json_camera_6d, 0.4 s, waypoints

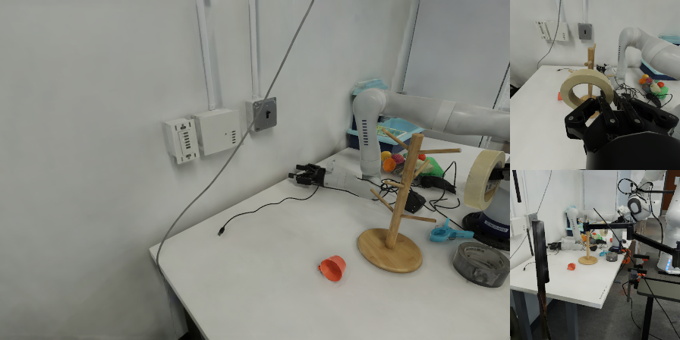R 490 4 506, -50 8 86, 79 -37 49, 22. Camera 551, -5 -89 -45
{"arm": {"position": [0.490, 0.004, 0.506], "rotation": [-0.361, -0.925, -0.123, 0.786, -0.372, 0.493], "gripper": 0.022}}

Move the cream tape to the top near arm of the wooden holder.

{"arm": {"position": [0.470, -0.034, 0.494], "rotation": [-0.333, -0.931, -0.147, 0.785, -0.360, 0.504], "gripper": 0.000}}
